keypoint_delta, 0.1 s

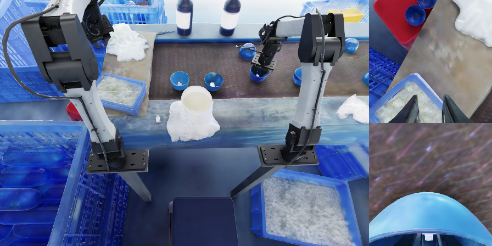R 378 697 677, 0 100 -3, 89 -1 -45, 16. L -300 485 618, -19 94 27, 83 0 56, 23. Camera 688, 2 87 50, 100 -3 0

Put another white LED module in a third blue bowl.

R500507499503500495494501499 L500500500496500498504500503
